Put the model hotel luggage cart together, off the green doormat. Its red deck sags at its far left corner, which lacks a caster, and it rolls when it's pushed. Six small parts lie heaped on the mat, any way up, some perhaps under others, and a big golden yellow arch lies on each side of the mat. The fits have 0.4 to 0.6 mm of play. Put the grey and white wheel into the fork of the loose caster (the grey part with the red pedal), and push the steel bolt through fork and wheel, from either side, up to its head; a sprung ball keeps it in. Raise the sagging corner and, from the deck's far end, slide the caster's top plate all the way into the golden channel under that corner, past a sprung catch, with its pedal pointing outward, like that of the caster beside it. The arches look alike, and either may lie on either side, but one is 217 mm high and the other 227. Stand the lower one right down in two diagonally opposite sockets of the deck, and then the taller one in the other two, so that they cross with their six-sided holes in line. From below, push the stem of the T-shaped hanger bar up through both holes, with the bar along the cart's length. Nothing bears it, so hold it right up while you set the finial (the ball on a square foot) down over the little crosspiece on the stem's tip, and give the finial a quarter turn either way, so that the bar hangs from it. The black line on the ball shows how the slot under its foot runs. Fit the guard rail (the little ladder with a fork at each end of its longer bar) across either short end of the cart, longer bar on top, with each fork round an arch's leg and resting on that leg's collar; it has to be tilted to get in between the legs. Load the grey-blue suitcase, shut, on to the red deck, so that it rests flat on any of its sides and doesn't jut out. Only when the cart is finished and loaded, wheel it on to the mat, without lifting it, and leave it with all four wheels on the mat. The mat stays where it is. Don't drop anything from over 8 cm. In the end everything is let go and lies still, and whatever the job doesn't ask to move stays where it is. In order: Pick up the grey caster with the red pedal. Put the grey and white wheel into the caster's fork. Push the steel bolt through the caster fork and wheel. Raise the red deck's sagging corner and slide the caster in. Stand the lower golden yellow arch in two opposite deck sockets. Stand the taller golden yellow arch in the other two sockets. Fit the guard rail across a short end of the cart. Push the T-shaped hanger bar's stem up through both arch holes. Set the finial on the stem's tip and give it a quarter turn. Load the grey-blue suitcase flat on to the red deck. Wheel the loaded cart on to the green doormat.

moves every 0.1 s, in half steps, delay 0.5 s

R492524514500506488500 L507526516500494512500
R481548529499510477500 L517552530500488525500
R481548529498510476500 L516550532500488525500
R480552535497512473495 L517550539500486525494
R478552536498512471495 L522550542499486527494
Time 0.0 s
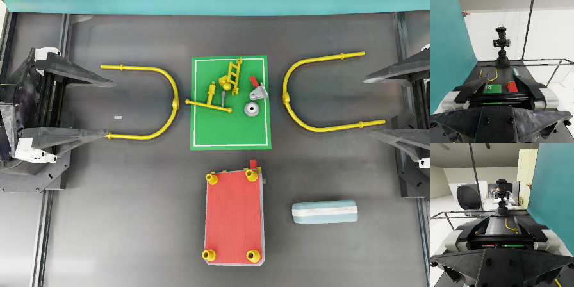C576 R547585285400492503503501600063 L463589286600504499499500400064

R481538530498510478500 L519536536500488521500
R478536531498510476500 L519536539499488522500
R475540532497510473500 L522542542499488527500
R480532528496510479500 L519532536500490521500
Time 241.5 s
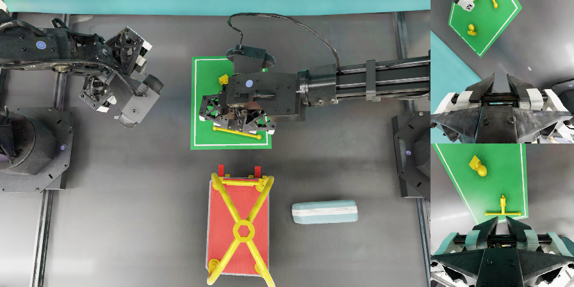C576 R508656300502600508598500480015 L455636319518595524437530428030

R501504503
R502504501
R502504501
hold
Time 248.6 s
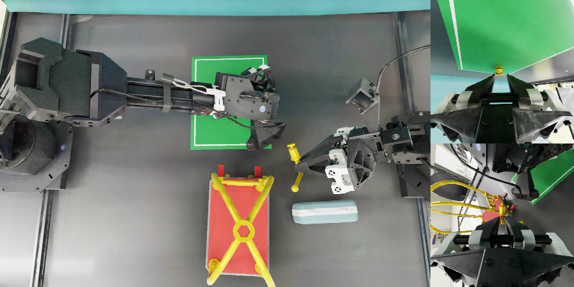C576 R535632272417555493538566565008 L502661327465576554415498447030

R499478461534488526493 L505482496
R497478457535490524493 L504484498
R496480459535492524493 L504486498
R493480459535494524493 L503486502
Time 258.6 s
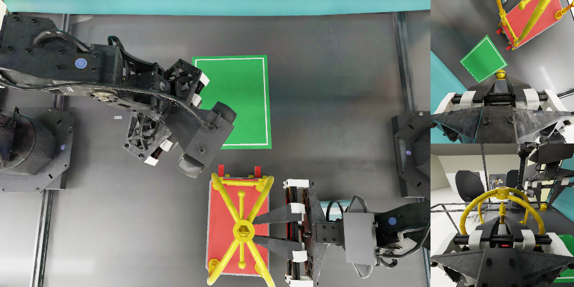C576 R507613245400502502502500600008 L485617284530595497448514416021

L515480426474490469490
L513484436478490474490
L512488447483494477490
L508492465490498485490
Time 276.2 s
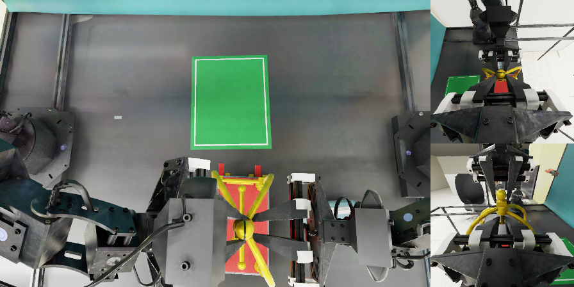C576 R507604246400502503503500600008 L508594246577564498498499400021

R498502503
R500500504
R500500504
R500500504
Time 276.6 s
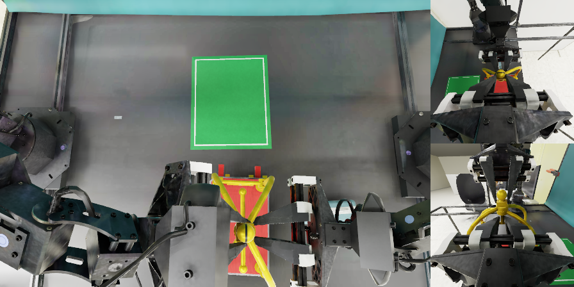C576 R507604245400502502502500600008 L508594245577564498498500400021

R500500504
R499500506500502500517 L500502500502500501516
R500500504500502500517 L500502500502500501516
R500500504500502500513 L500500500500500500513
R498500503 L500494500
R498502503 L500494500
R498500503 L500494500
L500494500
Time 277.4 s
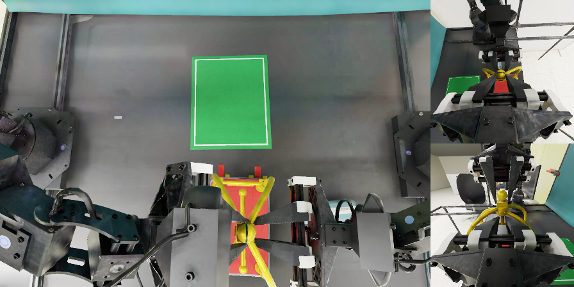C576 R507604245400501502502500600022 L508595245576565499498501400034

L500494500
L499494502
L499494502
L499494502
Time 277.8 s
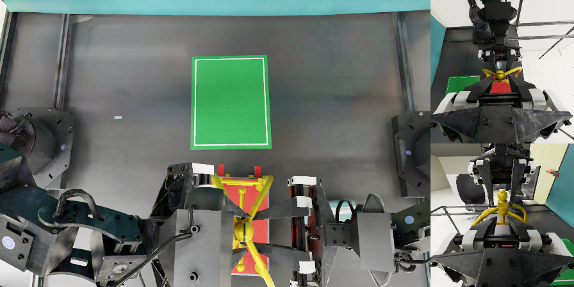C576 R507604245400501502502500600023 L508595245576565499498501400035

hold
hold
hold
hold
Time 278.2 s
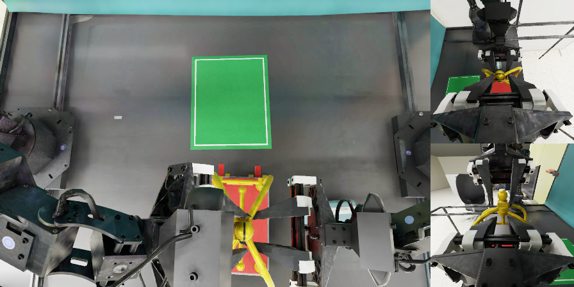C576 R507604245400502503503500600023 L508595245576565499498501400035

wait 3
R531502499 L477482501
R558502499 L453462501
R561500498 L453464498
R571504497 L460500493493514501500
R580508501499498497500 L470536492486524501500
R565508503 L481538496488520500500
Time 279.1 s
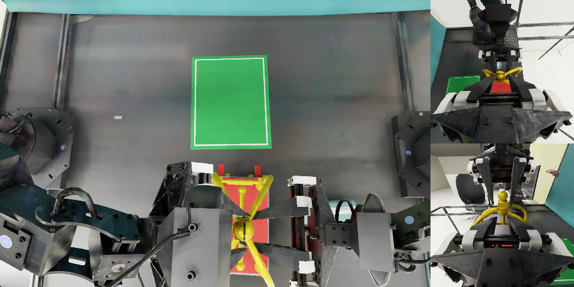C576 R507603246400502503503500600023 L508594246577564499498501400035

R550516501496490491500 L489554496485516498500
R541528505493484484500 L489572487482520495500
R535530506491482483500 L490578485482522495500
R528532507490482481507 L490580485482516495500
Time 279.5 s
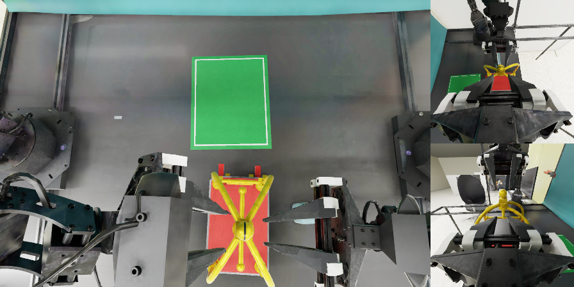C576 R519602245400501503503501600023 L500590245577563491491497400035

R523532508490484481507 L488584481485510494500
R520534509491484479500 L486590476485508494500
R517530507495488484500 L489574480490506497500
R517532507495490481500 L489576480497502498500
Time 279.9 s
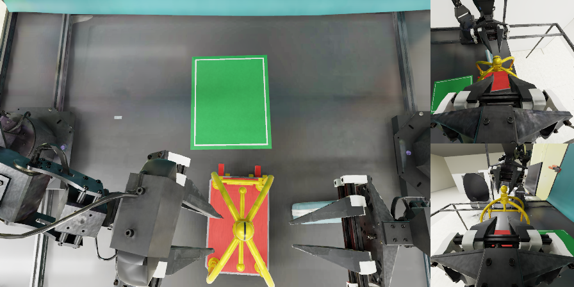C576 R525603244400505496496504600023 L499597244577560478480489403035

R519536506494488478500 L485586473498502499500
R521538507493486475500 L480600466501504498500
R517532507496490482500 L484578472
R518534508496492479508 L483576474507500499500
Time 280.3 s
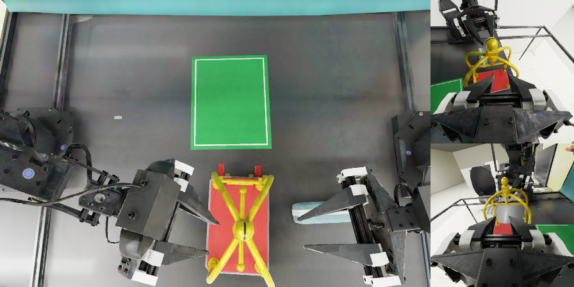C576 R529607245402515484486513598030 L497609242579552467472482406035

R521536507496490475508 L482586471509498500500
R522540510495490472500 L478600467512496500500
R516534509498494478500 L480576475508498502500
R517534507499494477500 L479576477513500501500
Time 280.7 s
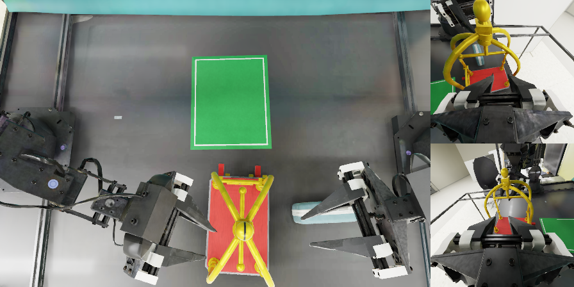C576 R531610246406525476480519596030 L495620238580548465470482406035

R520536505499494474500 L478584474518500501500
R521536507499494469500 L473598466522500501500
R513524505498496478500 L475574472517502503500
R516526504500496472507 L482548487510502503500
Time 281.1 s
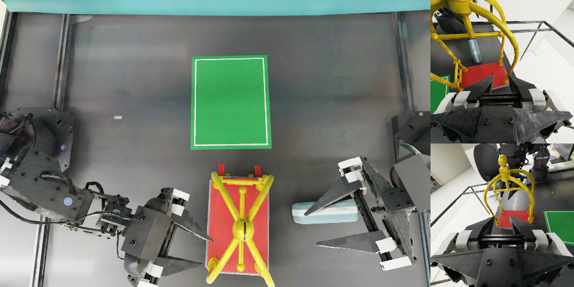C576 R534613246411535470478525594037 L493631233582547468470488405035

R520530505502494464507 L488530500505500503500
R525536509507494456508 L491526504
R525538509513494457500 L489524503504500505500
R525538509514496455505 L489522503504500505500
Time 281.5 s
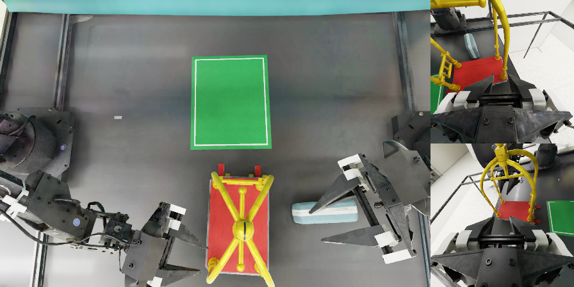C576 R538618247419547466477528593037 L490642228583548472470497405035

R523536508514496455500 L493518501
R521536507517498454505 L494512499
R522534506518498455500 L496506500
R522532506520498456505
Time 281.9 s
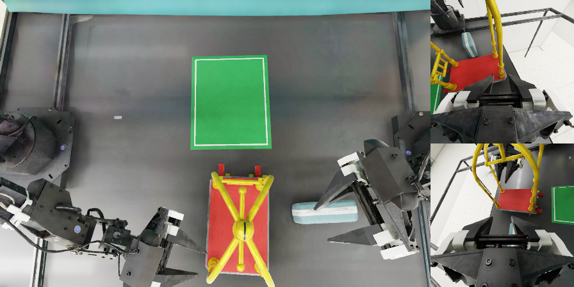C576 R541622248431562464480531593046 L490643228584548473471498404035

R523532504521498459500
R522530501523498460500
R522530501523498460500
R517520498516498472500
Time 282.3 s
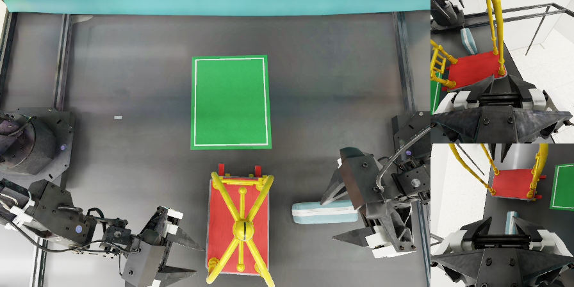C576 R545628249453583471487526596053 L489645229583550474471499404035

R514516499516498477505
R514516499517500478505
R514518499518500476500
R514518499518500476500
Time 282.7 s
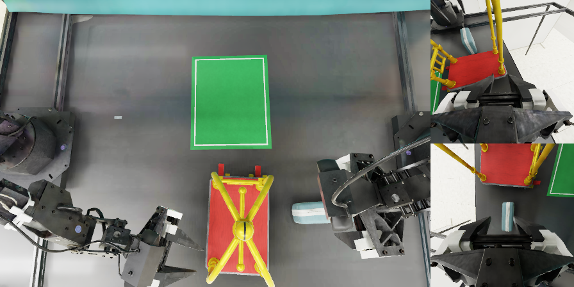C576 R548632251471594481491517598056 L489645229583550474471499404035

R516518500518500476500
R516518500520500477500
R513514498514500483500
R508508498508500491500
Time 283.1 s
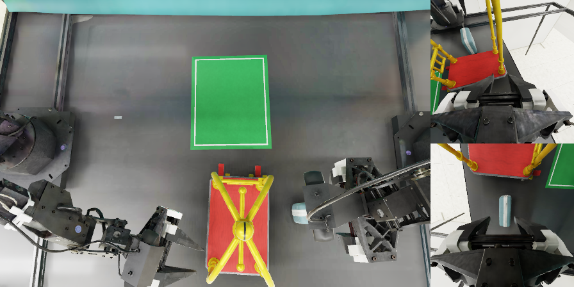C576 R551634251487599492492507599060 L489645229583550474471499404035

R505506498
R505504498
R504504498
R504504498
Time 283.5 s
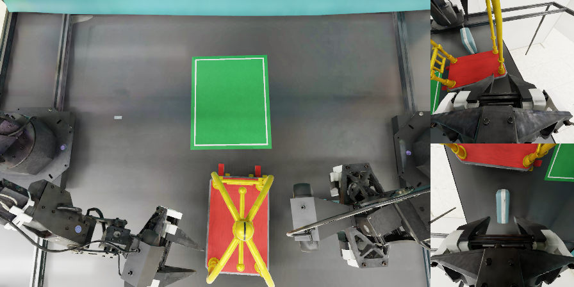C576 R552637252499600503492497600060 L489645229583550474471499404035

R504504498
R504502498
R504502498
hold
hold
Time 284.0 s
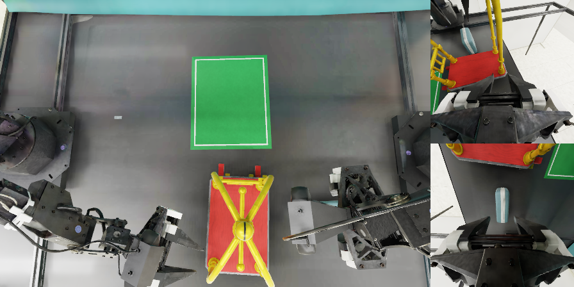C576 R553637252500600504492496600060 L489645229583550474471499404035

hold
hold
hold
hold
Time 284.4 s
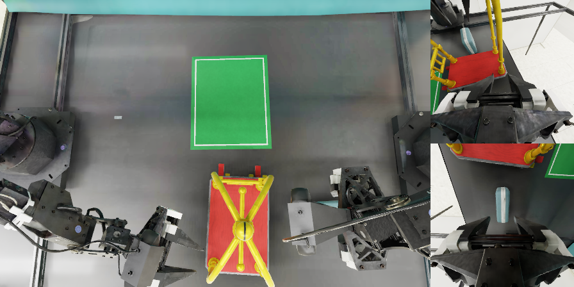C576 R553637251500600504492496600060 L489645229583550474471499404035

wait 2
R496520502498500499500
R495538504497502498500
R498534508
R500534509
R501536510
R502536508
R502524508
R504520509
R504520509
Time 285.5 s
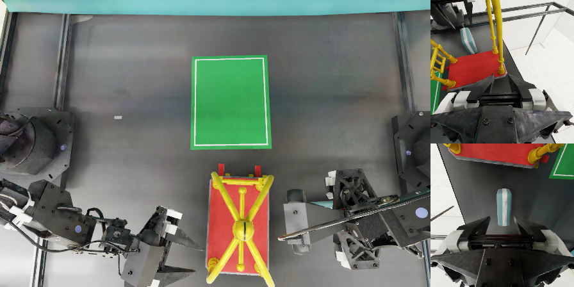C576 R552642251501600502493498600060 L489645229583550474471499404035

R504522509
R502522508
R502522508
R502520508
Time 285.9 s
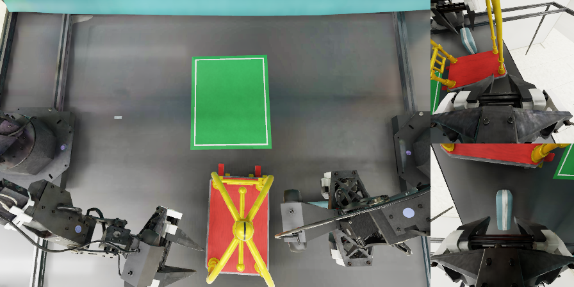C576 R552646251501600502493498600060 L489645229583550474471499404035

R504514509
R504510509
R504506509
R504506509
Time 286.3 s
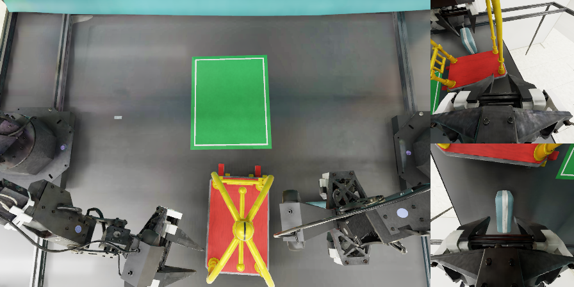C576 R552649251501600502493498600060 L489645229583550474471499404035

R504506509
R504506509
R502504508
R502500504
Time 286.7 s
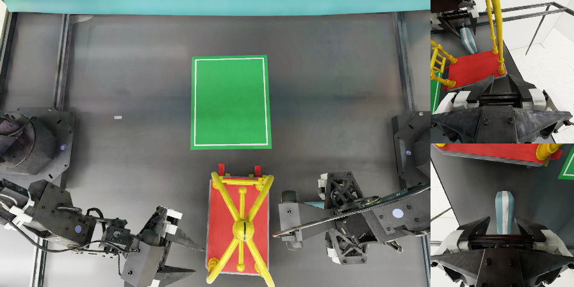C576 R552651251501600502493498600060 L489645229583550474471499404035

R501500503
hold
hold
hold
hold
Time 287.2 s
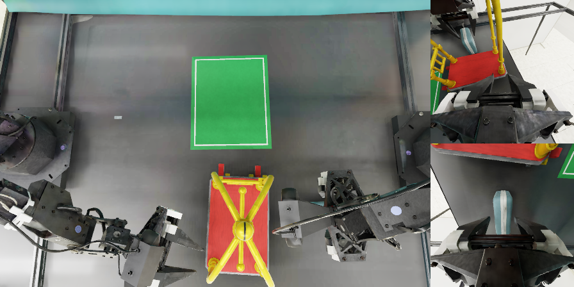C576 R552651252501600503493497600060 L489645229583550474471499404035

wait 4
R501500498500500500460
R501500498500500500460
R498500499500500500460
R500500500500500500460
R500500500500500500460
R500500500500500500460
hold
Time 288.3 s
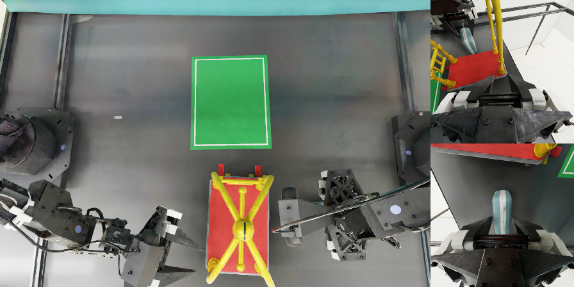C576 R553651252502600503493497600045 L489645229583550474471499404035

hold
hold
hold
hold
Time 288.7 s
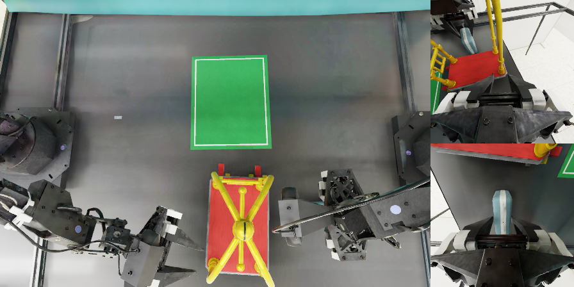C576 R553651252502600503493497600043 L489645229583550474471499404035

R500466500
R500432500
R491422495506488510490
R482428492511478520490
R482450487516470525490
R483464486517466526490
R480470486519466527490
R479474488521466528490
R483476490522466526490
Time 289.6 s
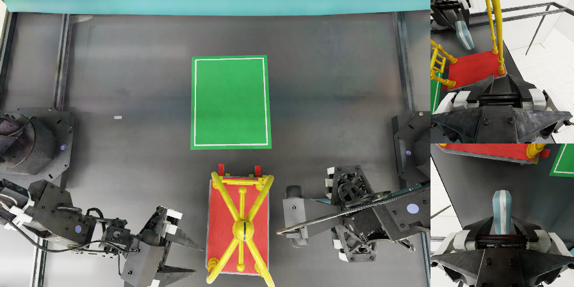C576 R553642253500600507489493599043 L489645229583550474471499404035

R484478491520466525490
R484480491520466525490
R487480490520466525490
R487478490522466526490
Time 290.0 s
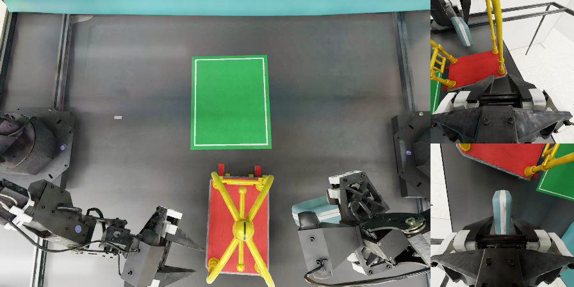C576 R551638252486598516473480594043 L489645229583550474471499404035

R485478489522466526490
R484478488519466527490
R484478491519466527490
R485478489522466526490
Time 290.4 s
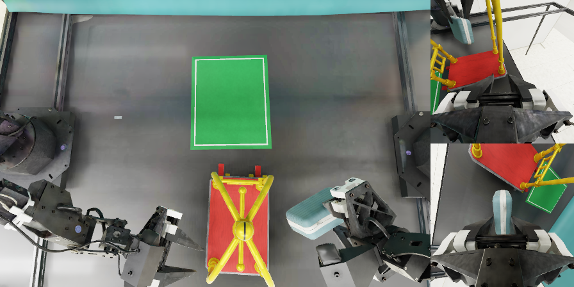C576 R548635251469592524459464584043 L489645229583550474471499404035

R485478489522466526490
R486478488520466525490
R485478489520466525490
R486478488520466525490
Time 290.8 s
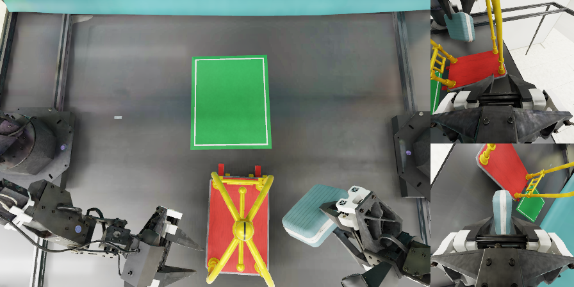C576 R546633250451583527450448569043 L489645229583550474471499404035

R486476485522464526490
R487476486522464526490
R487478486522464526490
R486478488520466525490
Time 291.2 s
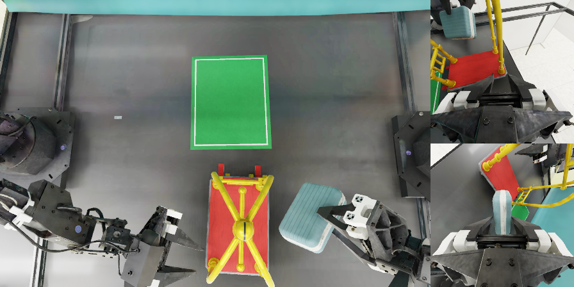C576 R544630248433570526446431548043 L489645229583550474471499404035

R488478489520466525490
R486482488520466525490
R485488487522466526490
R485506489515476518490
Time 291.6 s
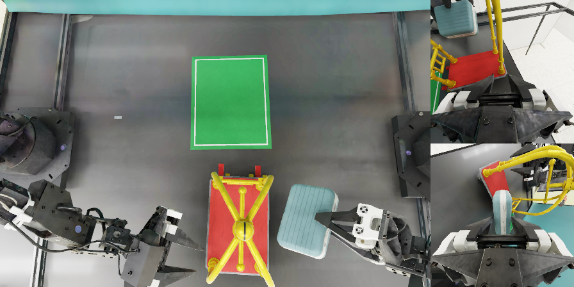C576 R542627247420557519449418527043 L489645229583550474471499404035

R484518496508488509490
R487524499504496505490
R488522500
R491520500
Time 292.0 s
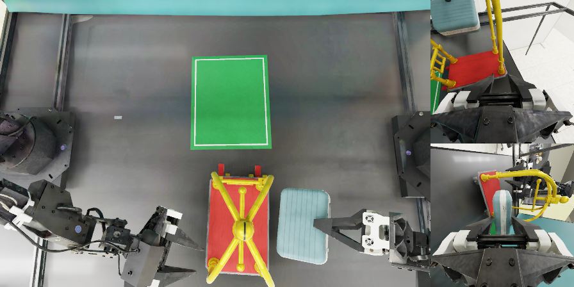C576 R540624246411544510456411510043 L489645229583550474471499404035

R492518502
R492516502502498501490
R492516502
R493514501
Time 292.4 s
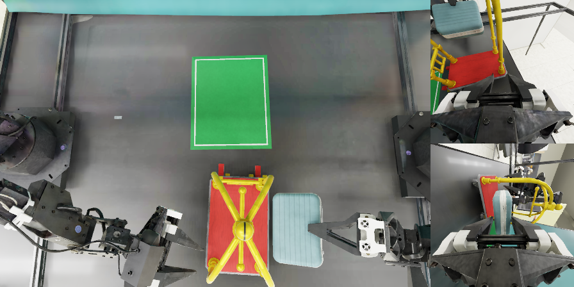C576 R538627245408539504461408503043 L489645229583550474471499404035

R496510500
R497504501
hold
hold
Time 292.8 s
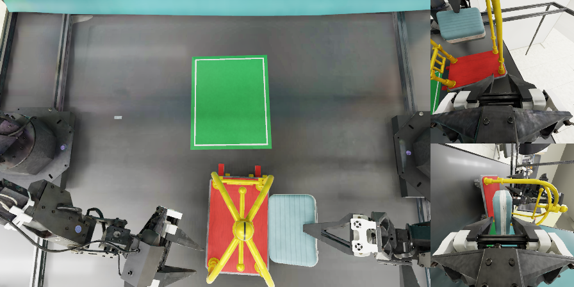C576 R536630245408539504461408502043 L489645229583550474471499404035

hold
hold
hold
hold
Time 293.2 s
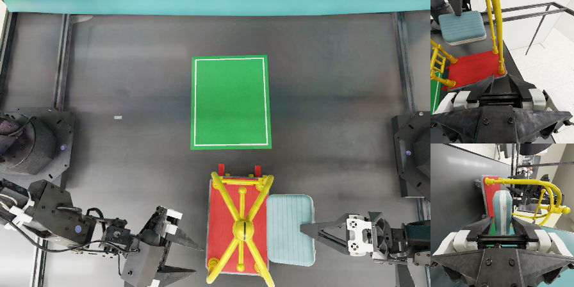C576 R536631244408539503461408501043 L489645229583550474471499404035

hold
hold
hold
hold
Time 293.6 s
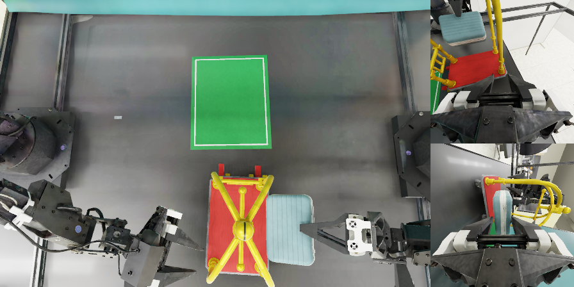C576 R536631245408538504462408501043 L489645229583550474471499404035

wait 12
R480514503500500512490 L519510495
R461526503500500521490 L532518488
R466522504504498518490 L532514488
R469522501504498518490 L533510494
R471522498503498520490 L533510494
R473522499501498519490 L533514494
R478512499501498514490 L526508494
R483508497501498514490 L518502496
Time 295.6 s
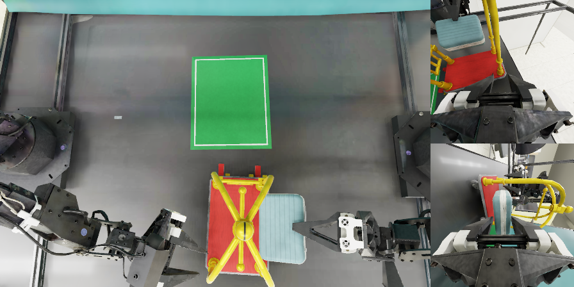C576 R532634245405532504468405502043 L491647227582550474470500405035

R484504496499500513490 L512500500
R487506495499500513490 L507500499
R488506498499500513490 L510496499
R488506498499500513490 L509496500
